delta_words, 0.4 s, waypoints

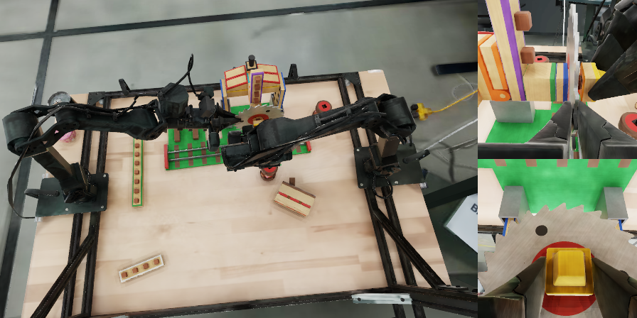R 46 711 370, -8 70 71, -99 1 -13, 31. L -19 700 391, 96 26 13, 13 0 -99, 3. Camera 890, -2 93 36, 100 2 0

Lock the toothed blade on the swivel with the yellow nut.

R down 3 away 1 tipaway 0 close 31 L close 3
